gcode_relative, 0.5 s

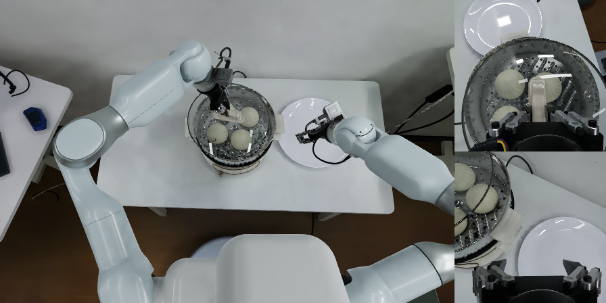R 525 -241 251, 40 22 -89, 49 -87 0, 90. L 560 34 310, -6 -30 -95, -98 19 0, 20. Camera 76 22 1345, 32 1 -95, 2 -100 -1

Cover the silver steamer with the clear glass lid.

T1 G91 G1 X0.0 Y0.0 Z0.0 A0.0 B0.0 C0.0 S89.8
T2 G91 G1 X2.7 Y-17.9 Z1.0 A-0.1 B0.0 C0.5 S0.0
